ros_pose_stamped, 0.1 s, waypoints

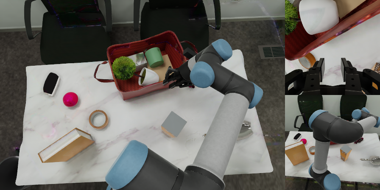R 504 -128 214, -7 55 -83, -41 -77 -48, 27. Camera 205 34 1104, 28 -4 -96, -12 -99 1
pose: {position: {x: 0.5038, y: -0.1278, z: 0.2145}, orientation: {x: -0.937, y: 0.191, z: 0.094, w: 0.276}}
gripper: {position: 0.0271}

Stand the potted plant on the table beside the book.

pose: {position: {x: 0.5474, y: -0.0662, z: 0.2321}, orientation: {x: -0.862, y: 0.469, z: 0.090, w: 0.168}}
gripper: {position: 0.0267}
